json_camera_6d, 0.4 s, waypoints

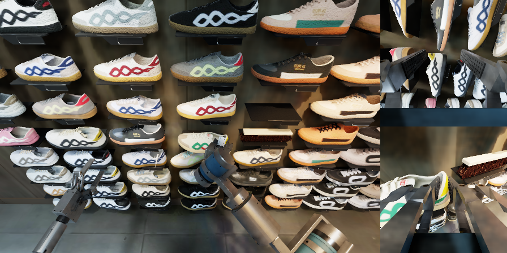R 164 61 832, 35 -22 91, 92 26 -29, 17. L -394 168 766, 13 -64 76, 15 77 62, 77. Base. Camera 810, 0 -75 -66
{"right": {"position": [0.164, 0.061, 0.832], "rotation": [0.172, -0.939, -0.298, 0.920, 0.261, -0.293], "gripper": 0.017}, "left": {"position": [-0.394, 0.168, 0.766], "rotation": [0.980, -0.036, -0.194, 0.152, 0.766, 0.624], "gripper": 0.077}, "base": [0.000, 0.000, 0.000]}

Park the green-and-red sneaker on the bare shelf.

{"right": {"position": [0.164, 0.061, 0.830], "rotation": [0.177, -0.938, -0.298, 0.915, 0.268, -0.300], "gripper": 0.000}, "left": {"position": [-0.394, 0.168, 0.767], "rotation": [0.981, -0.034, -0.191, 0.148, 0.772, 0.619], "gripper": 0.079}, "base": [0.000, 0.000, 0.000]}
